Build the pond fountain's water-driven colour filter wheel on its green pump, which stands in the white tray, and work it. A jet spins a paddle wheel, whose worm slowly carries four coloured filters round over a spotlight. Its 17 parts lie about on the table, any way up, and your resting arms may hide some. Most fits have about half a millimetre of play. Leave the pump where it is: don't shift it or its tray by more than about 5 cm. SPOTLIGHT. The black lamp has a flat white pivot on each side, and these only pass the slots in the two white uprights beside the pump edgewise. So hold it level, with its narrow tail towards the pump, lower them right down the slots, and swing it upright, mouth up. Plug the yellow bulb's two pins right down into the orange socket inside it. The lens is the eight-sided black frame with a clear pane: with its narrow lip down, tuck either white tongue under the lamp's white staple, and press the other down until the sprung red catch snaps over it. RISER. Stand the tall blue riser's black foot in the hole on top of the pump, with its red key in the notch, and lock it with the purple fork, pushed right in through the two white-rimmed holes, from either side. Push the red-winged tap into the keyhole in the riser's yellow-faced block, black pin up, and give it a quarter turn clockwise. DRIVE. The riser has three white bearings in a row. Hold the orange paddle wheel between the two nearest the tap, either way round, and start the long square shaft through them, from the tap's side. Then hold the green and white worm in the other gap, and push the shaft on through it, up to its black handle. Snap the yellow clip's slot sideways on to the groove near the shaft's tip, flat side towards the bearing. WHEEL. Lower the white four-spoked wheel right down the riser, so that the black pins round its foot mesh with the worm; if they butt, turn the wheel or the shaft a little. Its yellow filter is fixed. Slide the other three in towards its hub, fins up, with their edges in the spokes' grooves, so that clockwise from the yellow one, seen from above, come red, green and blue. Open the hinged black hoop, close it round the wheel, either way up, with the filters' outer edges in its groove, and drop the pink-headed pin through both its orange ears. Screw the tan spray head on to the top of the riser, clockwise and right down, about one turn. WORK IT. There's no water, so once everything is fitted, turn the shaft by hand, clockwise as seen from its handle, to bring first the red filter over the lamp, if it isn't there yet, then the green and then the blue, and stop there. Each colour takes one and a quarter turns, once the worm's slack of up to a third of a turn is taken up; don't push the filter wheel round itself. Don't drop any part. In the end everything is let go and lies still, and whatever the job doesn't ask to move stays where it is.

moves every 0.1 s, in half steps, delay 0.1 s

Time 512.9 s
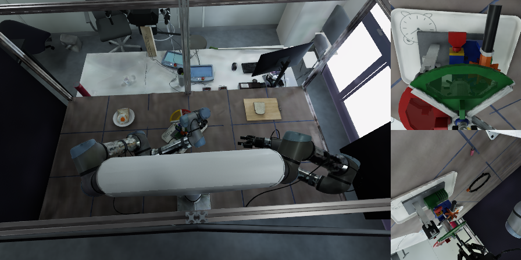C564 R584833387410537523459448425087 L488838434459586530442501418016

R568534464524484471500
R543520476515490481500
R525512485509494488500
R512506493504496494500
R506502496
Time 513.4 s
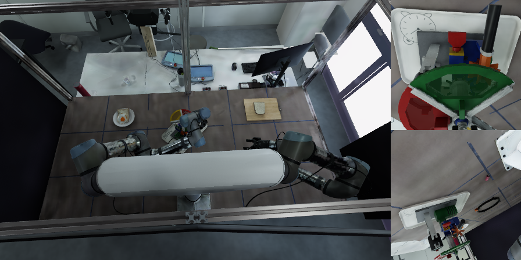C564 R592837382413545521459460418087 L488838434459586530442501418016

hold
hold
R506508500500500498500
R514526501504496492500
R526556504509492482500
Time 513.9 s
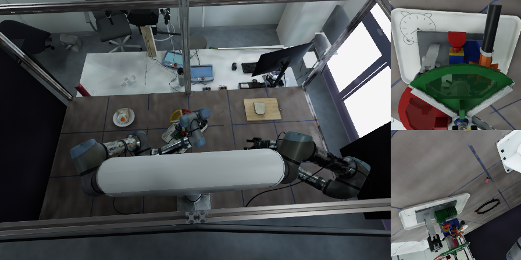C564 R593838382414546521459462417087 L488838434459586530442501418016

R542588502516486473500
R560620502520478463500
R578648501525470455500
R596670496527462449500
R613682491527456447500
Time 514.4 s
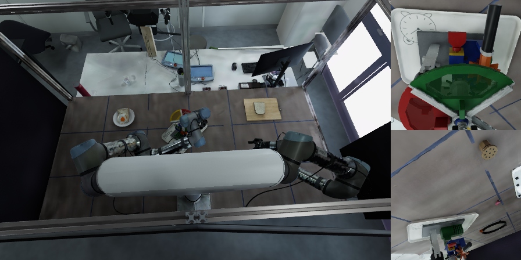C564 R601853382421558517463476410087 L488838434459586530442501418016

R625688485525450445500
R634684478523446447500
R638676472519446449500
R638662468515446455500
R630644468510448459500
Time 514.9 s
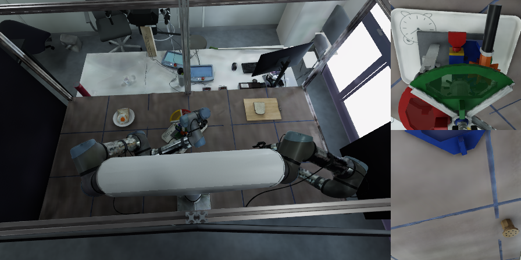C564 R623883379438578506487497401087 L488838434459586530442501418016

R616622469506454466500
R598598472504462474500
R571570478503472482500
R545544485501482488500
R525526491500490494500
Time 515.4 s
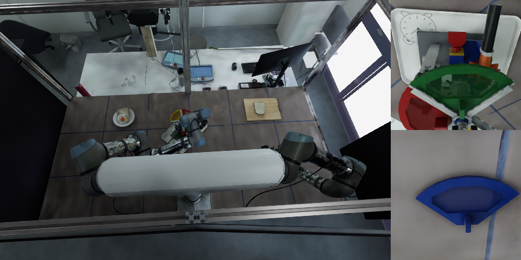C564 R636897375448586497505500400087 L488838434459586530442501418016

R512514497500494496500
R504506498
hold
hold
hold
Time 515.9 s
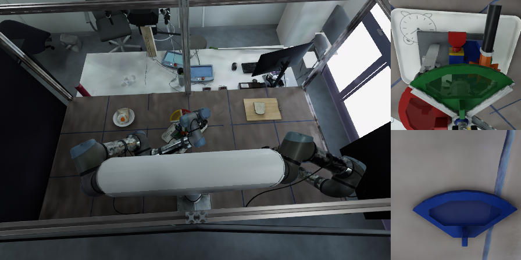C564 R638898374450587496507500400087 L488838434459586530442501418016

hold
hold
R502504502500500500460
R508510500500500500460
R512514501500500500460
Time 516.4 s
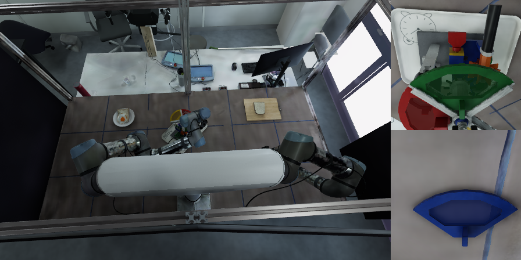C564 R638898375450587496507500400087 L488838434459586530442501418016

R518516501
R520518501500500500460
R520518501500500500465
R514520501500500502479
R506522500500500502481
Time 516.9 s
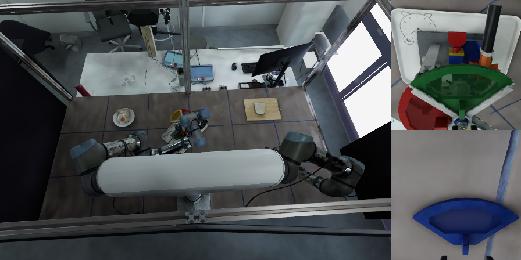C564 R640901375450587496508500400041 L488838434459586530442501418016

R498522498500500500486
R494522498
R494518498
R494516498
R494516500
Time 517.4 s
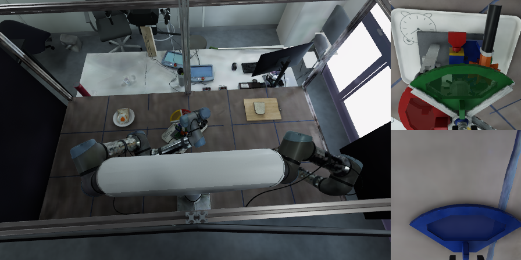C564 R640904375450587496508500400028 L488838434459586530442501418016

R494516500
R494512500
R494512500
R496510498
R496510498
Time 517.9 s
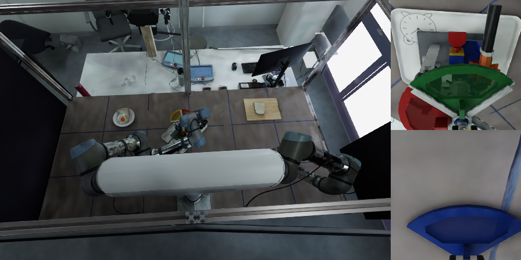C564 R639906375450587496508500400028 L488838434459586530442501418016

R496510498
R496510500
R498510500
R498508500
R498508500
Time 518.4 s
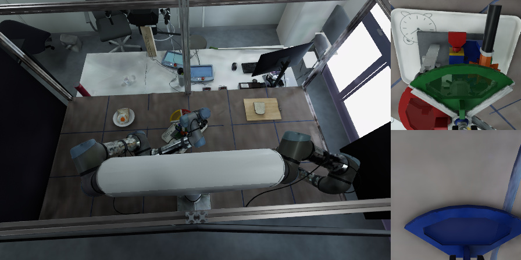C564 R638907375450587496508500400028 L488838434459586530442501418016

R498508500
R498508498
R498508498
R498508498
R498508500
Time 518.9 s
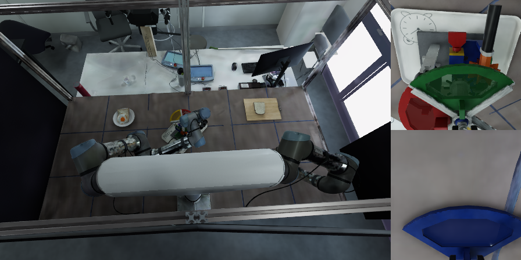C564 R637908375450587496508500400028 L488838434459586530442501418016

R498508500
R498508500
R498508500
R498506500
R498504498
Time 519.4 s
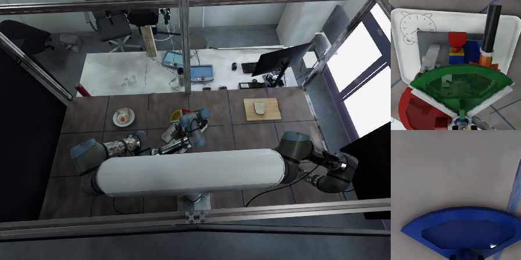C564 R637909375450587496508500400028 L488838434459586530442501418016

hold
hold
hold
R502500500500500500472
R502500500500500500472
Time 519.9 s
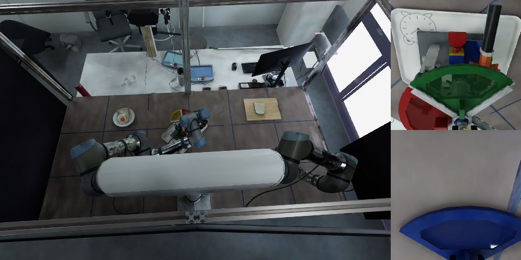C564 R637909374450587496508500400028 L488838434459586530442501418016

R502500500500500500472
hold
R502500500500500500482
R502500500500500500491
R502500500500500500492
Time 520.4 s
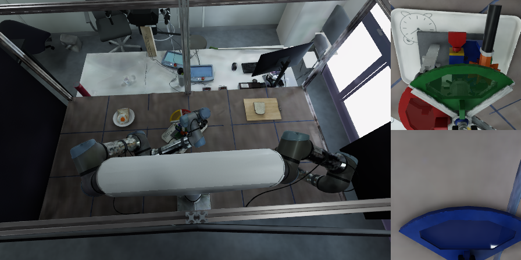C564 R637909374450587496508500400008 L488838434459586530442501418016

R500500500500500500492
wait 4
R500482500
R500462500
R500428500
R502398500
R500412500
R500434500
R500460498
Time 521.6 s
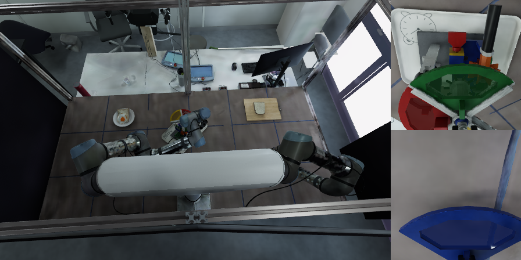C564 R637898375450587496508500400008 L488838434459586530442501418016

R500480498
R502490498
R502496500
hold
hold
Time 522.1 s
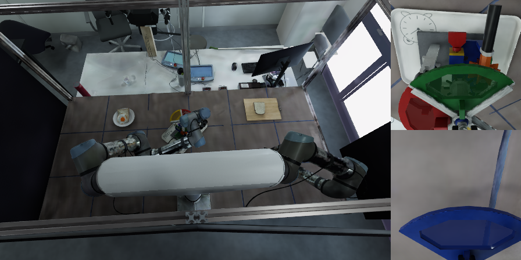C564 R637895374450587496508500400008 L488838434459586530442501418016

hold
hold
hold
hold
hold
hold
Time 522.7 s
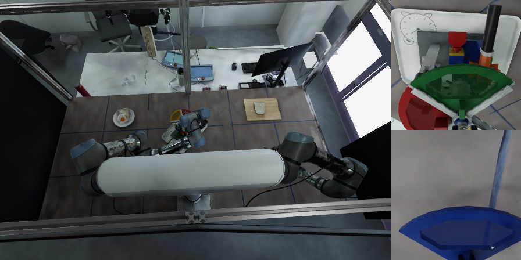C564 R637896375450587496508500400008 L488838434459586530442501418016

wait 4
L494498500
L480492499500500492500
L458482498499498482500
L430470492500498472500
L409454485500498462500
L389438472501498454500
L376420457503500448500
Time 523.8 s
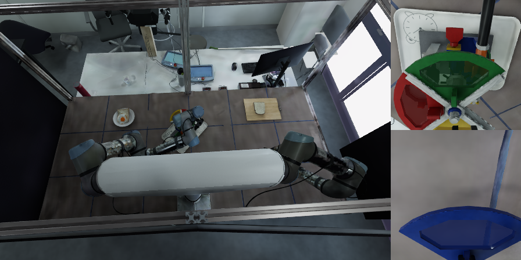C564 R637896375450586496508500400008 L480834433470591530443508418016

L371406442503502446500
L374398429503504448500
L384398423503506452500
L400406424504508460500
L426426438504508470500
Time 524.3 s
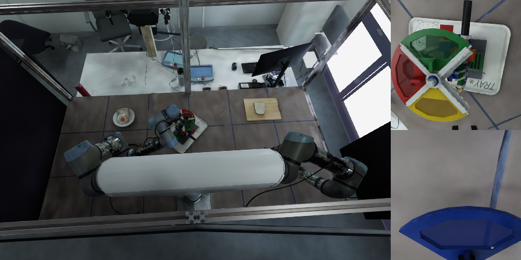C564 R637896375450587496508500400008 L461820424495595531447524419016

L451450455503506480500
L470470472501504488500
L483486485500502494500
L490494493
L496498498
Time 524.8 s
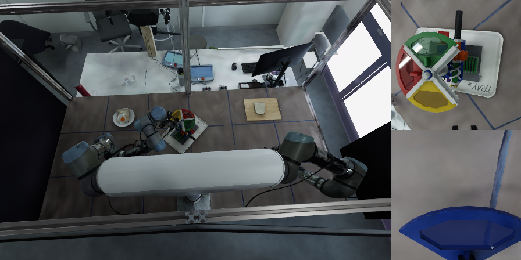C564 R637896375450587496508500400008 L456814419504595532447530421016

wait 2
L496508504
L483528513498500502500
L464562528494500504500
L437604544490500505500
L404646559486502507500
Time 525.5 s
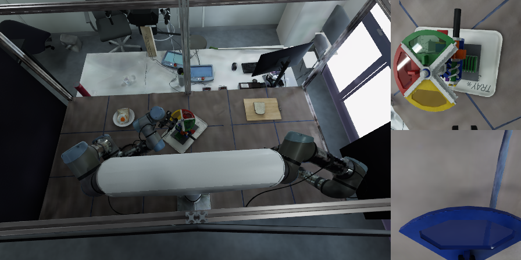C564 R637896375450587496508500400008 L453818421504595531447528420016

L366686566484502507500
L322718566479502509500
L349678549484502507500
L313694539482502505500
L356640524486502503500
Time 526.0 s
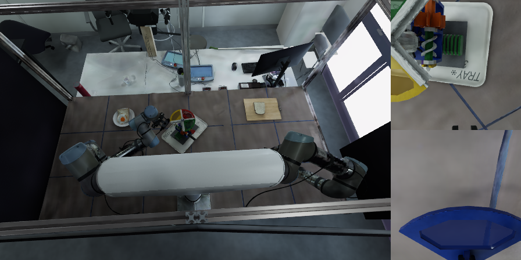C564 R637896375450587496508500400008 L429847430500598522445518419016

L313666515484502503500
L264688496482500503500
L300654492486500503500
L253670472482500503500
L313622471488500501500
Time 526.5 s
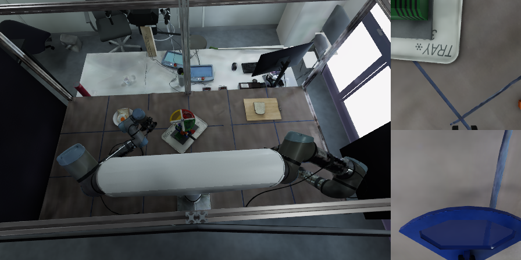C564 R637896375450587496508500400008 L403870431499599514444512418016

L273636449484500501500
L328600456488500499500
L288612431486500499500
L261616408486500499500
L302592420488500499500
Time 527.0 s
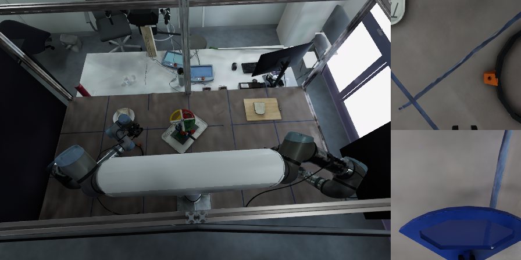C564 R637896375450587496508500400008 L368889422499600507444505417016

L291590402488498499500
L302578394488498497500
L316568395488498497500
L351552411490498497500
L399536438494500500500
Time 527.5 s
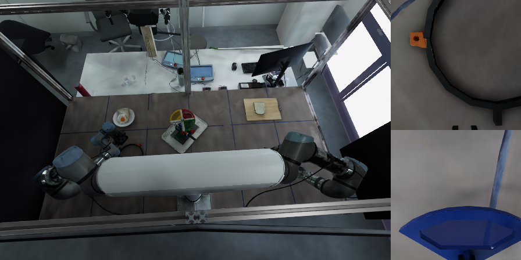C564 R637896375450587496508500400008 L340900408501600501445501417016

L440522462
L469512480
L485506489
L492504496
L496502498
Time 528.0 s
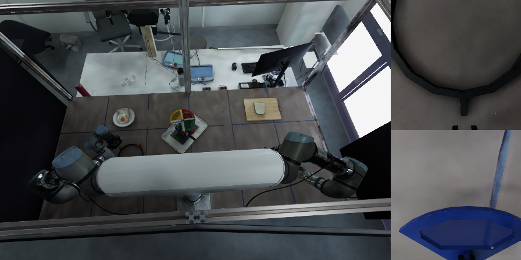C564 R637896375450587496508500400008 L335902404501600500444500417016

hold
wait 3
R484482505498508498492
R467462512496514496492
R437432522492528492492
R414406531489538487492
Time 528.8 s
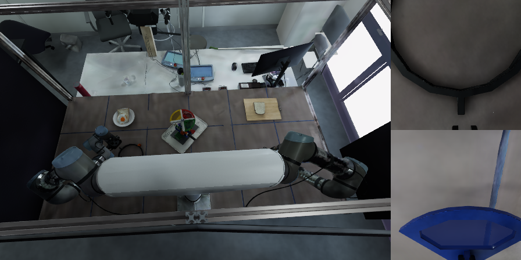C564 R634893375451587497504499400008 L334902404500600500444500417016

R396388538487546485492
R383378543485552485492
R375376545485554485492
R404404534489542489492
R402404534491544487492
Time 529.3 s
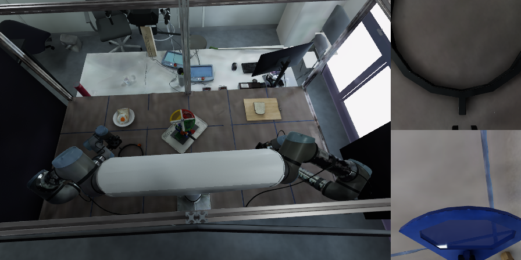C564 R616875382458591502478492403008 L334902404500600500444500417016

R396404536491546487492
R383398541491550487492
R371394547491556485492
R363392548491558485492
R394416536493546490492
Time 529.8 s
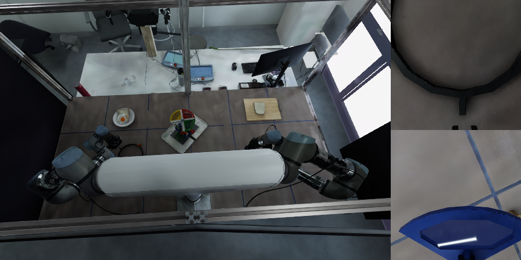C564 R598861388466594508453490412008 L335902404500600500444500417016

R392420536493546490492
R388420538495548490492
R400432534496544492492
R414444527496536492492
R433458520498530494492
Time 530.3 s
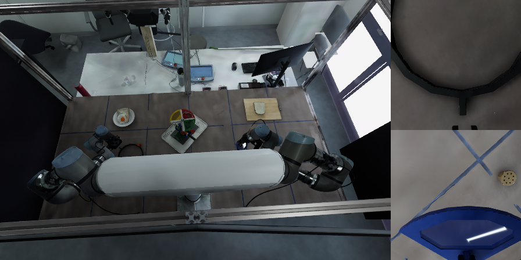C564 R584851393472595512435490425008 L335902404500600500444500417016

R447466517498524496492
R453472515498520496492
R457474516498518496492
R457476514498518496492
R463480512498516496492
